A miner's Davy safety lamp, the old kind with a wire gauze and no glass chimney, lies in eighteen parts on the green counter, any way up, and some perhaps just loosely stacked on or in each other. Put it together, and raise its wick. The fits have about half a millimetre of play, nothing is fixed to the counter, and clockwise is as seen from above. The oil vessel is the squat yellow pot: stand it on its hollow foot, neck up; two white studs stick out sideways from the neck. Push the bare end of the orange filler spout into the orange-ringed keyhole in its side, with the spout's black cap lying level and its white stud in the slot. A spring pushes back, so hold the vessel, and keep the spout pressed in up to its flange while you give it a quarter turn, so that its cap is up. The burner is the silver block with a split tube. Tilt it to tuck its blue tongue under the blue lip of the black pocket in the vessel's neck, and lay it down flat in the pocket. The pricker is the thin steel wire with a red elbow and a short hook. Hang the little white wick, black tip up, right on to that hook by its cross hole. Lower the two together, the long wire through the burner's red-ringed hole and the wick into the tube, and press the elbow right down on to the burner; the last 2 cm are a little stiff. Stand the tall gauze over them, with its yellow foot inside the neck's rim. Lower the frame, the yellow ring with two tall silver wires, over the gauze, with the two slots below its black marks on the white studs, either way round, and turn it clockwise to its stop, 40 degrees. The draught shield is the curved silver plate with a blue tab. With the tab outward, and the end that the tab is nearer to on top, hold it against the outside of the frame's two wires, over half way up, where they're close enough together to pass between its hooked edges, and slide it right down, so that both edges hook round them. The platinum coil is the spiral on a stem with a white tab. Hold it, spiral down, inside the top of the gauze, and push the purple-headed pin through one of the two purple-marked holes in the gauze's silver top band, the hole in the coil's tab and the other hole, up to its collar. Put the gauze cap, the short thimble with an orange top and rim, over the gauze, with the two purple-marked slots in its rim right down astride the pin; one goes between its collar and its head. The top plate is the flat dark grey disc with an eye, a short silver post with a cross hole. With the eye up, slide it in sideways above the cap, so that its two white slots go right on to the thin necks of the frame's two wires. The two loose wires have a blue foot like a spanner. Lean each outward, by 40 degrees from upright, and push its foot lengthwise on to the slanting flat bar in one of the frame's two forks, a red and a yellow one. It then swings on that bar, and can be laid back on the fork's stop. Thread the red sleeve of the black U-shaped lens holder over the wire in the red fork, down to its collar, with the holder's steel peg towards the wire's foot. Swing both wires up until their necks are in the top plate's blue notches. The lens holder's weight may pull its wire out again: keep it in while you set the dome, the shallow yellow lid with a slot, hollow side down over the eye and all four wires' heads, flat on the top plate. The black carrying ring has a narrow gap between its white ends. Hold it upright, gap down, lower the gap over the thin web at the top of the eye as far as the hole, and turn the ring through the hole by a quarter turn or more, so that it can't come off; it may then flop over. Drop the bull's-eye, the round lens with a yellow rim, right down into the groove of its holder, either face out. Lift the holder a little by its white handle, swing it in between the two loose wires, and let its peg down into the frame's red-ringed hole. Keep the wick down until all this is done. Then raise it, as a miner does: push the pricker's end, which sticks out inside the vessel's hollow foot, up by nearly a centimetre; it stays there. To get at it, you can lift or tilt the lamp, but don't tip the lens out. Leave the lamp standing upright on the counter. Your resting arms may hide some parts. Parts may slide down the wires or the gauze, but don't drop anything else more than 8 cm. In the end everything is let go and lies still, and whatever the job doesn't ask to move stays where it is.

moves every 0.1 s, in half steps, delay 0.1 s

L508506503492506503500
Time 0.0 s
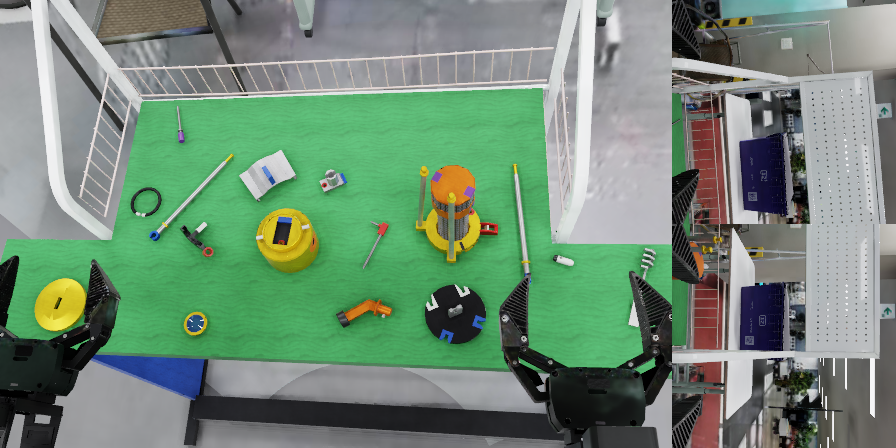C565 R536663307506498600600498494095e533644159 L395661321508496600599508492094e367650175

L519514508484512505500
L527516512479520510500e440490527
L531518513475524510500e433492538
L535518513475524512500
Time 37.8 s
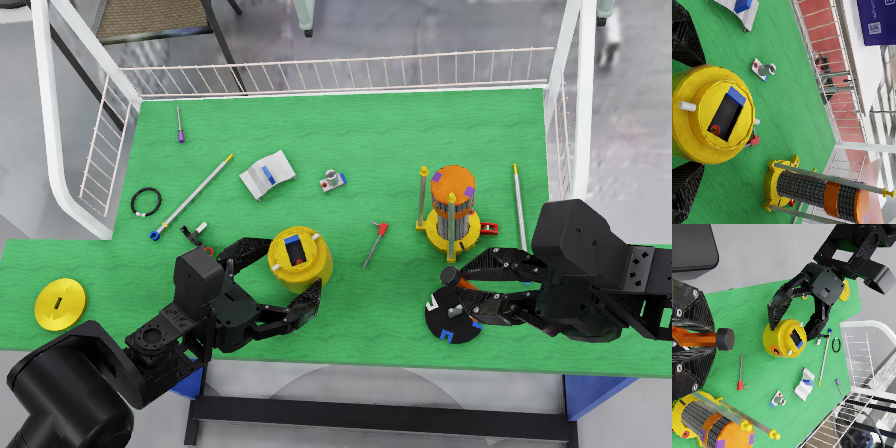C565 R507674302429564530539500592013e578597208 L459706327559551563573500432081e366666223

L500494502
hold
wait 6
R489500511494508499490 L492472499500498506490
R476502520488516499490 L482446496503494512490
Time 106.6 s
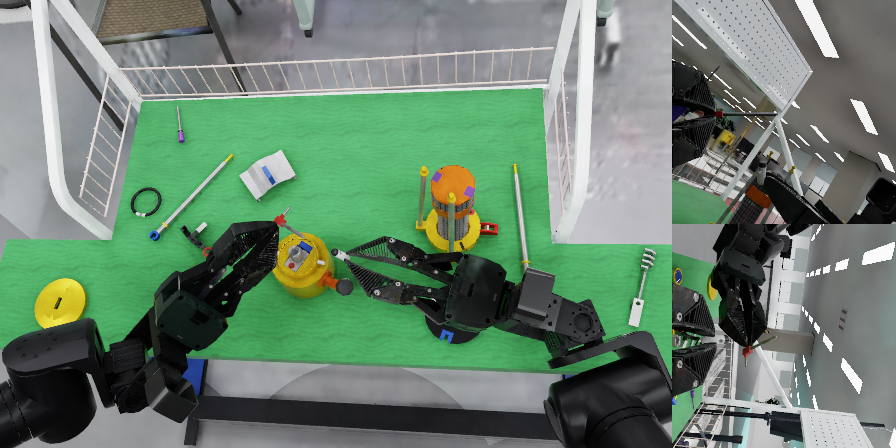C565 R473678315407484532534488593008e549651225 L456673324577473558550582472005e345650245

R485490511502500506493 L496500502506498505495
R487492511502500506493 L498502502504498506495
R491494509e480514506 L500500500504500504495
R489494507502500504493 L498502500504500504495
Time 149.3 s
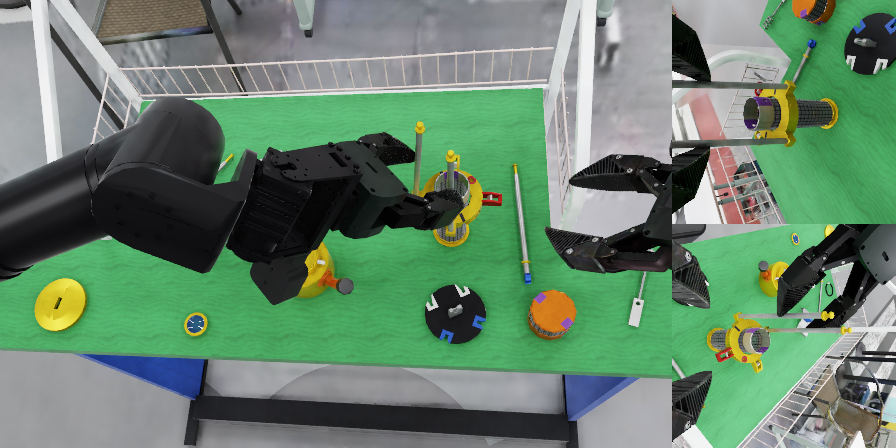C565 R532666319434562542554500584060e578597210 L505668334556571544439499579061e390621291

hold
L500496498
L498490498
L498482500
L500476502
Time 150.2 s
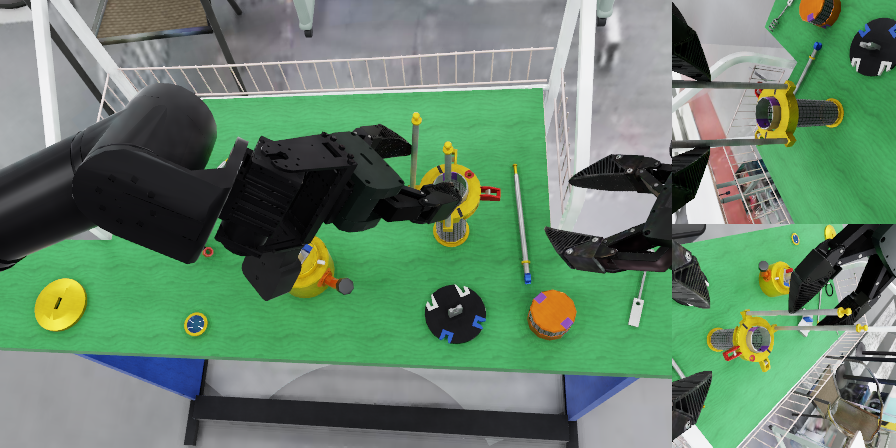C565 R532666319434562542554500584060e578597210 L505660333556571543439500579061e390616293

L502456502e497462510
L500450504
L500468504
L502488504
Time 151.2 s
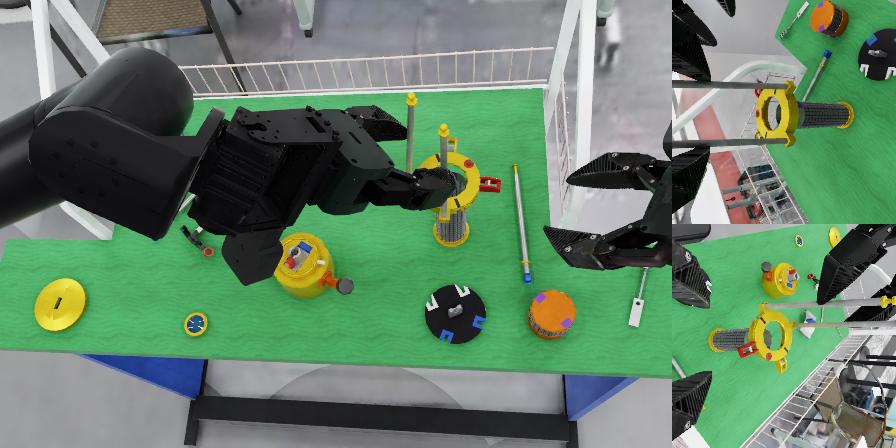C565 R529667323433565536548500588060e577598216 L499650335558571540444499583061e385610294

R484506525497488492500 L454478508502512498490
R482514526495482488500 L442486503500518500490
R471510535495478490500 L427482516502516500490
R486506523498488494500 L454484508502512500490
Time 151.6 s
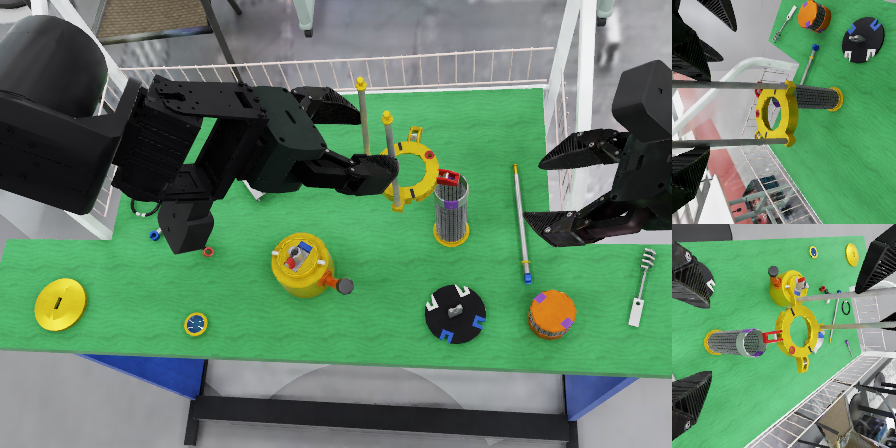C565 R525669327433570526537501593060e575601226 L488648336563570534453500588061e374607293

R486508521497488492500 L454490504502508500490
R484514521495482488500 L442492501500510500490
R470514527495480488500 L427494510500508500490
R485512517497488490500 L454492504
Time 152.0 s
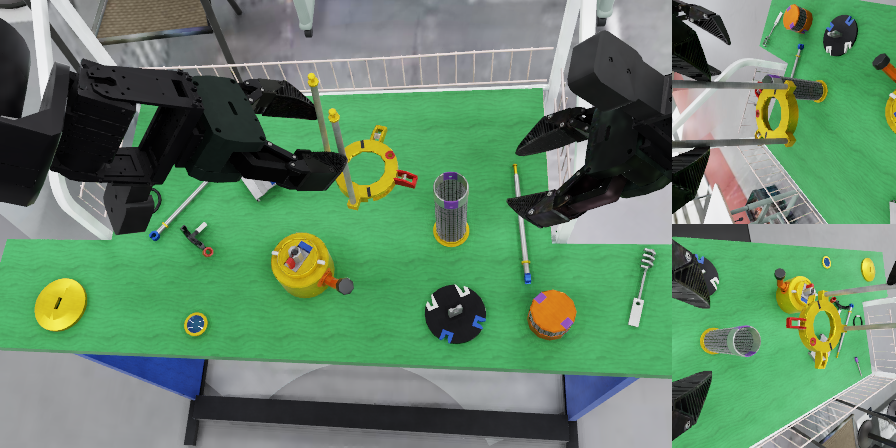C565 R522671332436575517526501597060e572603236 L476647337565571529459500591061e364605290

R481516514497488490500 L452494502
R475524514495484486500 L442494497
R461526515495482484500 L426496504502502500490
R477516512497488488500 L454498498
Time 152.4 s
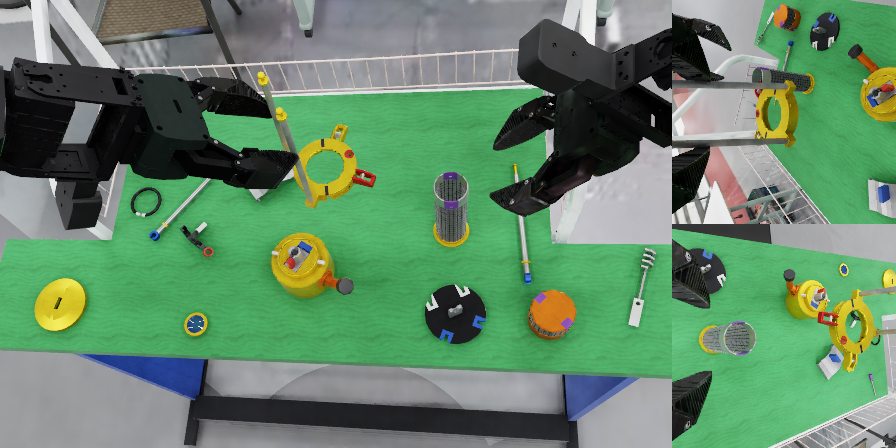C565 R516675335442581508516501599060e568604245 L464646337565570529460499592061e354604285

R482512503499488490500 L454498498500498500490
R482516500501484486500 L443498493500494498490
R472518496501480486500 L427500496500492500490
R478512498499486490500 L455498494
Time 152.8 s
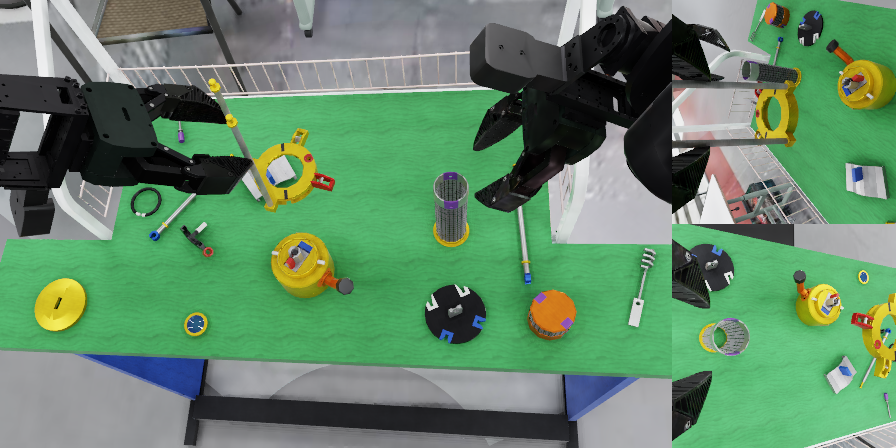C565 R512677336449586503505500600060e564604250 L452647337564571531457499590061e345603279

R492506497500494496500 L455496492500494500490
Re500510498 L441498489500488498490
R502502498 L427500490502484500490e450506448
R496502498 L455500490502492500490
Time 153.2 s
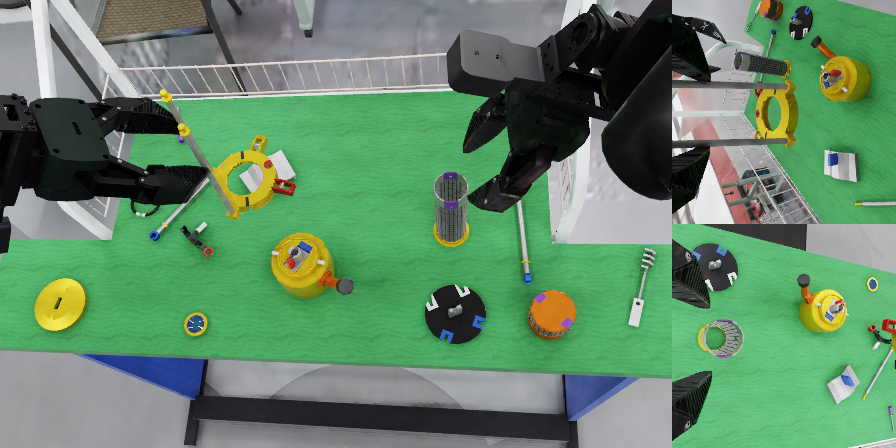C565 R511678336450587502503500600060e563604252 L440646335561570536450499587061e336603271

L457498486500490500490
R498504498 L444496481500482498490
R500504498 L434496481500480500490
R500504498 L456500484500488500490
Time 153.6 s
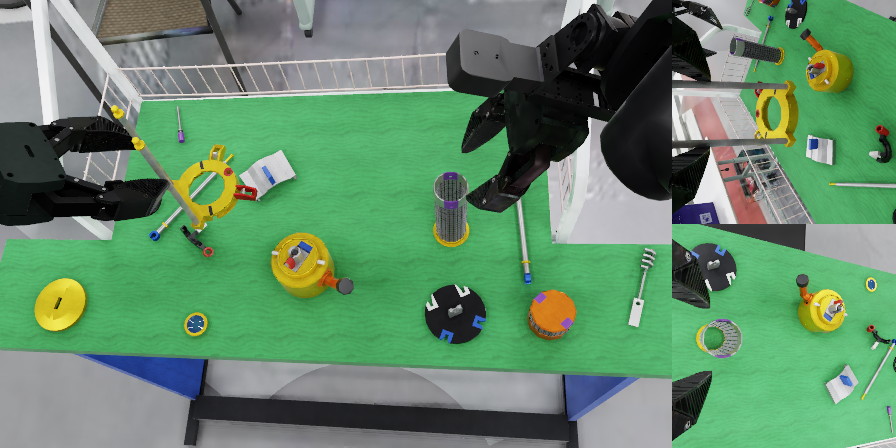C565 R511678336450587502503500600060e563605252 L428646332556571543440499580061e328602260

L467498485502490500490
L468498481500488498490
L470496482500488500490
L477498486500492500490
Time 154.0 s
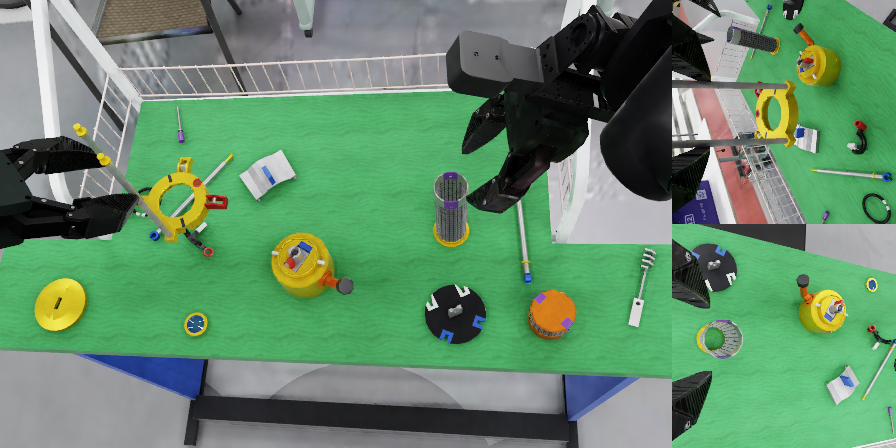C565 R511678336450587502503500600060e563605252 L422646329553570547434499575061e324600253

L481498490500494500490
L485498491500494500490
L489496493
L487498493502496498490
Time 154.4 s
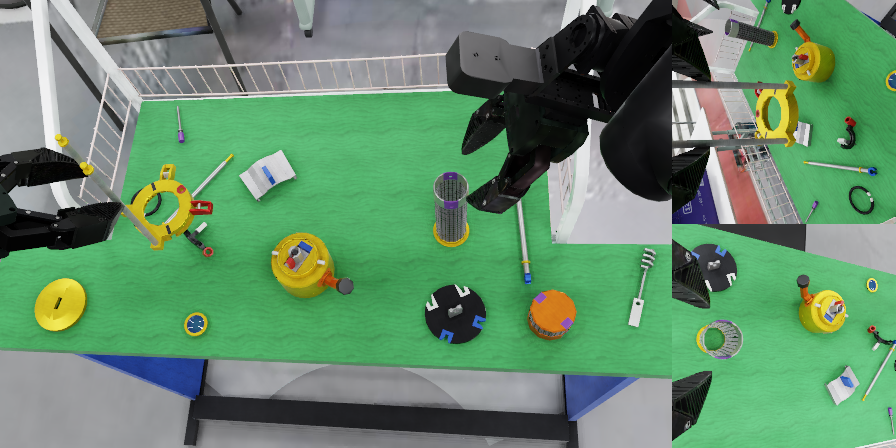C565 R511678336450587502503500600060e563605252 L418646327551571549431499573061e322599249

L487498493500494498490
L487500491500494500490
L494498495
hold
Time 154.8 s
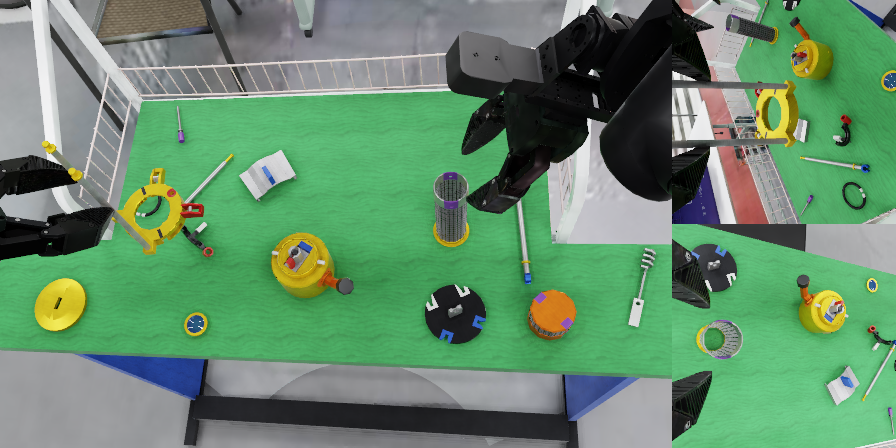C565 R511678336450587502503500600060e563605252 L416646325550570551429499570061e321598246

hold
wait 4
R492512499
R484522499
R484526499
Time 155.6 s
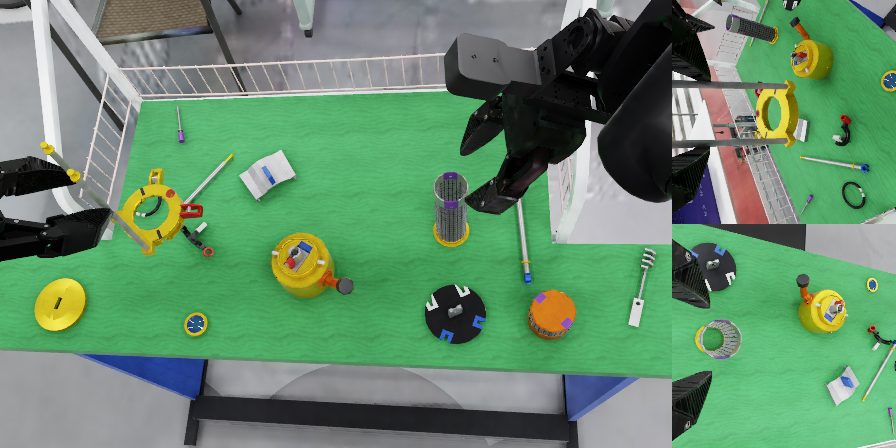C565 R510680336450587502503499600060e563606252 L416646325550570551429499570061e320597245

R488522499
R492518499
R494516500
R494516500
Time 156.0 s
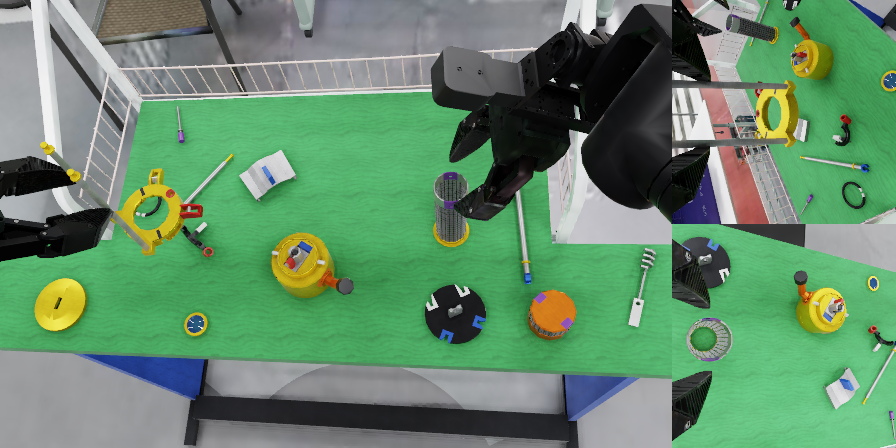C565 R507683336450587502502500600060e562607253 L416646325550570551429499570061e320597245

R494516499
R494516499
R496512498
R498508500
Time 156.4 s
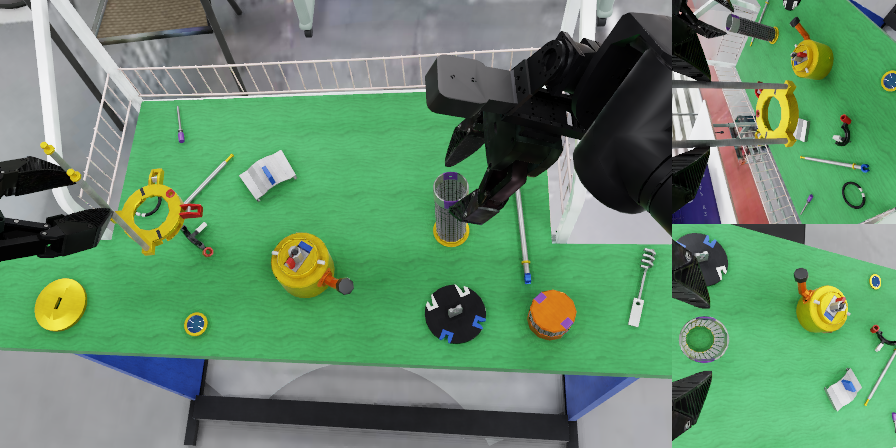C565 R506686336450587501502500600060e561608254 L416646325550570551429499570061e320597245

hold
hold
hold
R502502500500500500460
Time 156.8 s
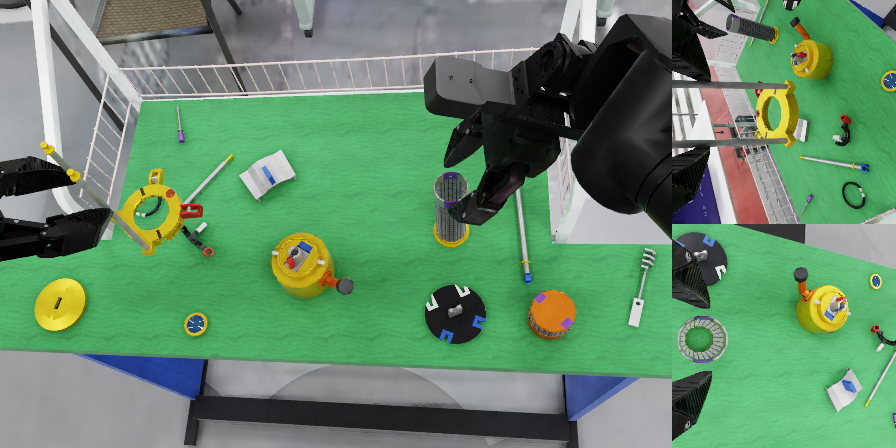C565 R506686336450587502503500600056e561608254 L416646325550570551429499570061e320597245

R502500500500500500460
R500500498500500500460
R500500498500500500460
R500500500500500500460
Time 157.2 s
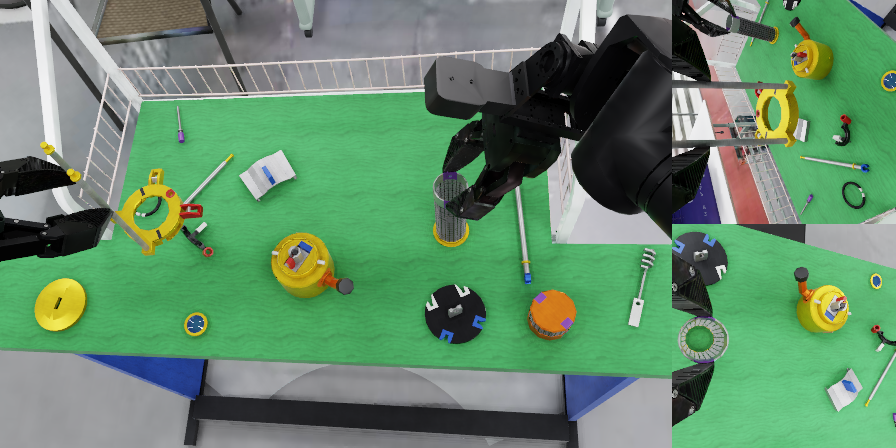C565 R506686336450587501502500600043e561608254 L416646325550570551429499570061e320597245

R502500500500500500460
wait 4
R502480500
R500460500
R498442502
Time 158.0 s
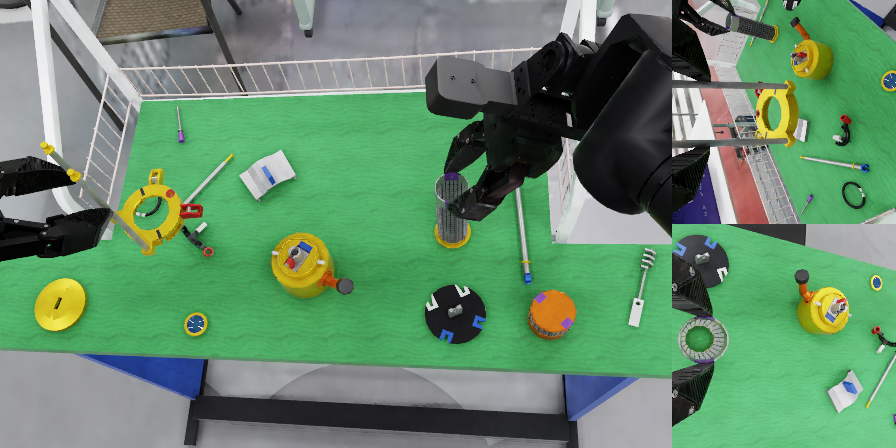C565 R507683335451587501503500600043e561607253 L416646325550570551429499570061e320597245

R496434502
R496456504
R496482504
R498496500
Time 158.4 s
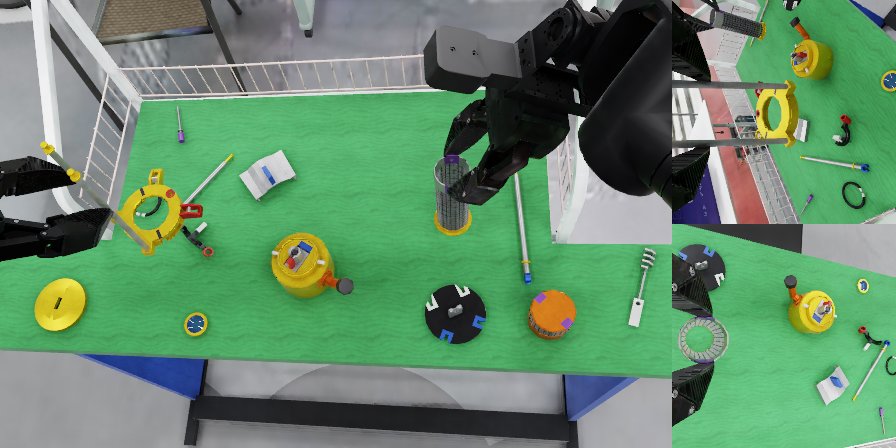C565 R506675336450587502502500600043e563604252 L416646325550570551429499570061e320597245

R496496500
R496496500
R498498498
hold
R498498500
R498496500
R498496500
R496498500
R496498500
R498496500
R498496500
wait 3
R488490481500510500490
R479480462500518500490
R468472449500520500490
R459470445502522500490
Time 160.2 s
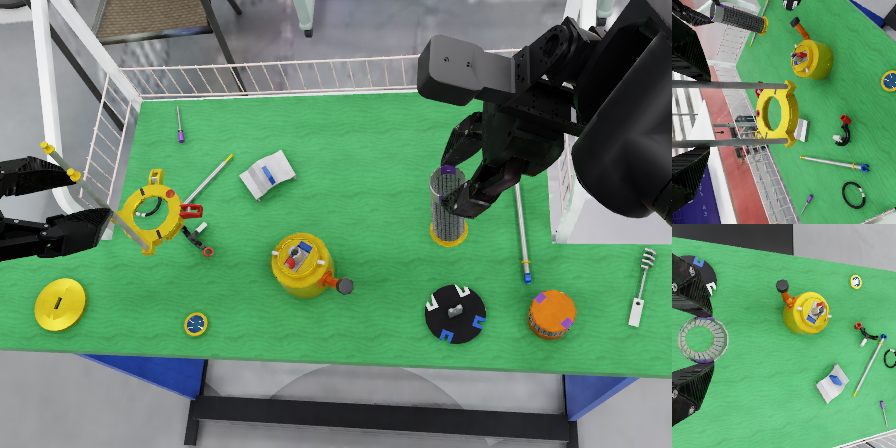C565 R502672328451587508517501598043e567602247 L416646325550570551429499570061e320597245

R464476453502518500490
R460474455502516500490
R454472456502520500490
R452474458502516500490
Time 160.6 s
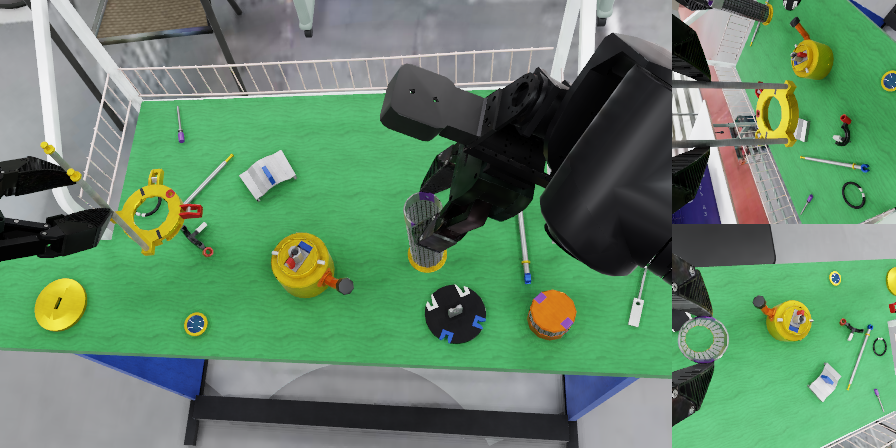C565 R495668320452587515531500595043e569600243 L416646325550570551429499570061e320597245

R448474472502512500490
R440472483502512500490
R439472487502510500490
R440476499502508500490e468518549
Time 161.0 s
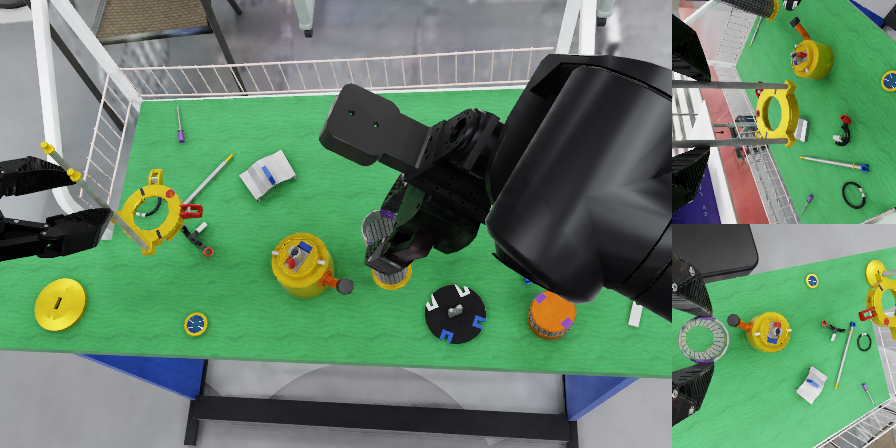C565 R482662314455587520540500592043e565601249 L416646325550570551429499570061e320597245

R435478511502506500490e457518558
R435480513502506500490
R440490523502506500490
R440496529500506500490
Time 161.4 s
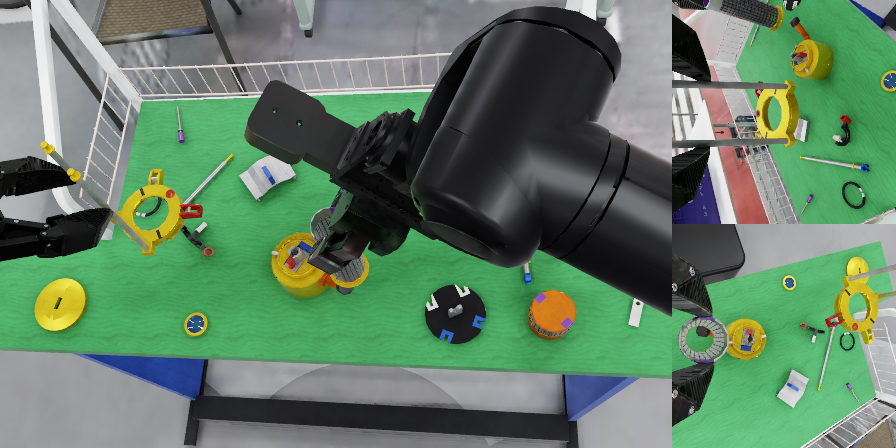C565 R470659317455587523543499590043e558603258 L416646325550570551429499570061e320597245

R446500525e459486542
R467498517e482474522
R480504520502504500490
R477510518
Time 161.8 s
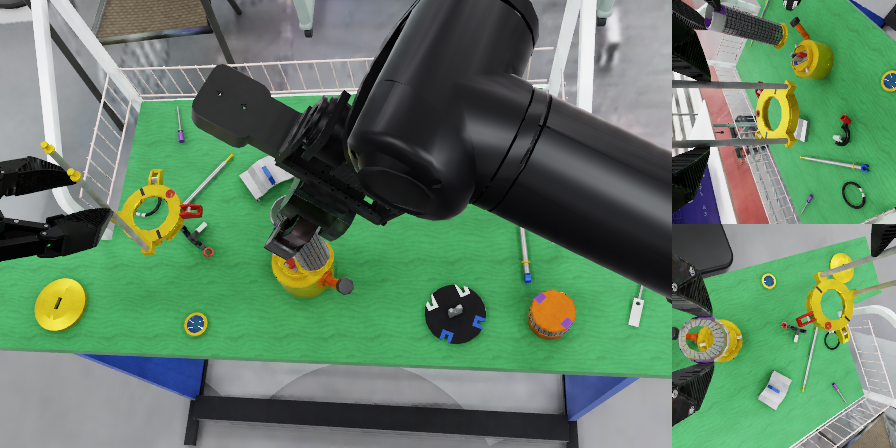C565 R462660321456587523546499589043e551601265 L416646325550570551429499570061e320597245

R473510514500504500490
R479510514e485486513
R483508509e491480509
R491506511
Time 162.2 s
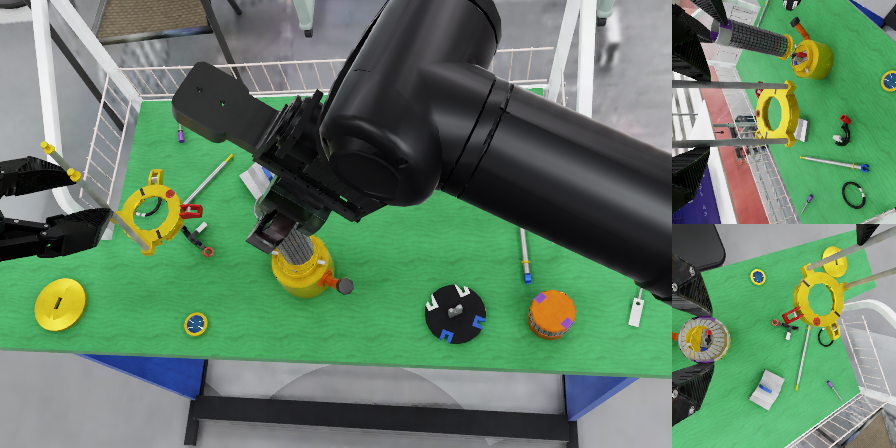C565 R457661323456587524547499588043e548601268 L416646325550570551429499570061e320597245

R489506509
R489504509502502500490
R489504511
R491504507e493486507
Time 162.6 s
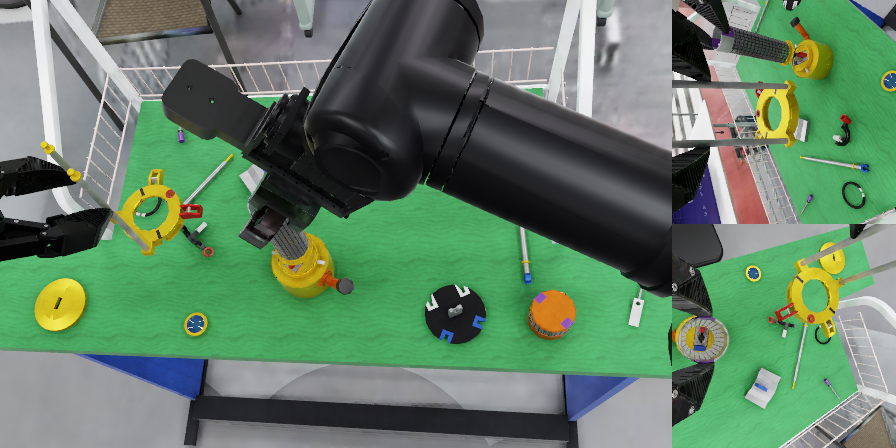C565 R455662325456586525548499588043e547600269 L416646325550570551429499570061e320597245

R494504504e496486504
hold
hold
hold
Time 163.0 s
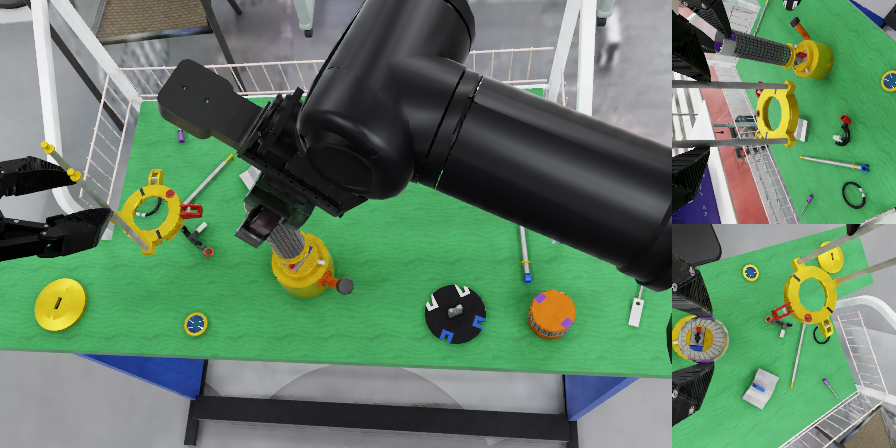C565 R454662325456586525548499588043e546599270 L416646325550570551429499570061e320597245

hold
R500506500500506500490
R500510500498510500490
R502514498498510500490
R502514500500508500490
R502522498
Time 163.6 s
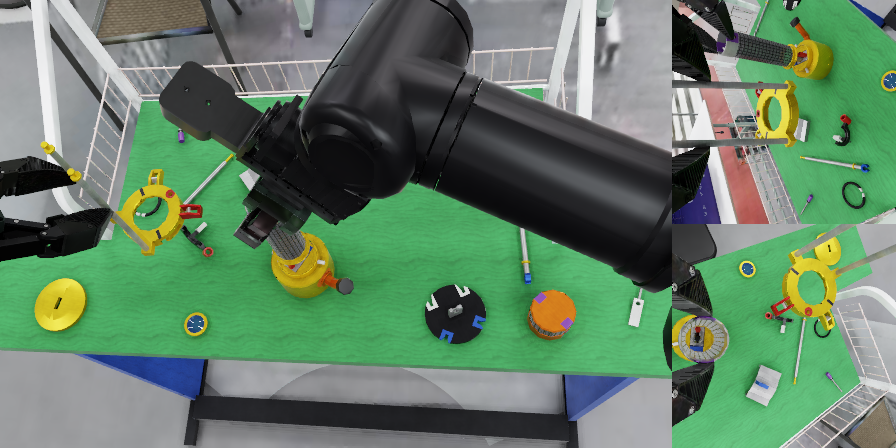C565 R454665325458586528554499584043e546600269 L416646325550570551429499570061e320597245

R502524496
R502524496
R500516498
R500516498498502498490
